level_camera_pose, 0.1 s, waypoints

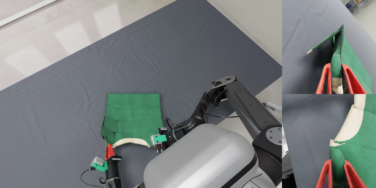R 72 825 31, -63 74 -22, -20 11 97, 12. L -151 807 16, -25 39 89, 59 -67 46, 12. Camera 926, 0 94 33, 100 0 0
R518706258437574478480511597012 L462702254475539589559433546012

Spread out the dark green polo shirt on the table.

R516709253437574478478510597000 L461706250475539588557432546000
